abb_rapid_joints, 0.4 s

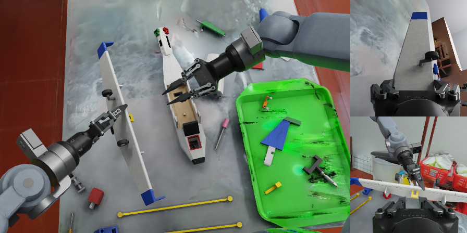R joints -136 -35 77 88 75 33 -53, 454 -83 201, -4 95 -32, 98 10 18, 26. L joints -14 -24 71 -113 -137 6 -2, 492 44 139, 50 -76 -43, -12 -55 83, 84. Camera 113 41 900, 38 -16 -91, -38 -92 0
T_ROB_R: MoveAbsJ [-136.3,-34.6,77.1,88.2,74.8,32.8,-52.9], vmax, fine, tool0;
T_ROB_R: g_MoveTo 25.5;
T_ROB_L: MoveAbsJ [-14.4,-23.9,71.1,-113.4,-137.0,6.1,-1.8], vmax, fine, tool0;
T_ROB_L: g_MoveTo 83.9;

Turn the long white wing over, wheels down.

T_ROB_R: MoveAbsJ [-149.2,-35.6,84.1,87.5,78.2,37.5,-47.9], vmax, fine, tool0;
T_ROB_R: g_MoveTo 36.8;
T_ROB_L: MoveAbsJ [-5.0,-25.0,70.5,-107.8,-141.3,4.2,23.5], vmax, fine, tool0;
T_ROB_L: g_MoveTo 43.0;
